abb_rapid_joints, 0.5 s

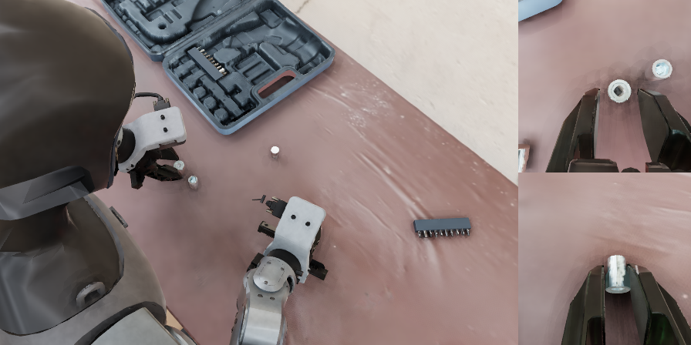R joints -11 -22 30 -22 26 35 -18, 274 -61 9, 80 28 -54, 34 -94 0, 15. L joints -3 81 -28 -46 -79 31 32, 181 141 22, 49 -27 -83, -47 -88 1, 28. Camera 39 -212 710, 30 34 -89, 75 -67 0
T_ROB_R: MoveAbsJ [-11.2,-21.7,30.0,-22.1,26.4,35.1,-18.2], vmax, fine, tool0;
T_ROB_R: g_MoveTo 15.1;
T_ROB_L: MoveAbsJ [-2.6,81.0,-28.1,-45.9,-78.7,30.6,31.7], vmax, fine, tool0;
T_ROB_L: g_MoveTo 27.6;

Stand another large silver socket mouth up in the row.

T_ROB_R: MoveAbsJ [-11.3,-22.4,29.0,-26.6,27.8,39.3,-19.8], vmax, fine, tool0;
T_ROB_R: g_MoveTo 0.0;
T_ROB_L: MoveAbsJ [0.4,87.9,-23.5,-49.7,-83.1,27.4,31.6], vmax, fine, tool0;
T_ROB_L: g_MoveTo 28.1;
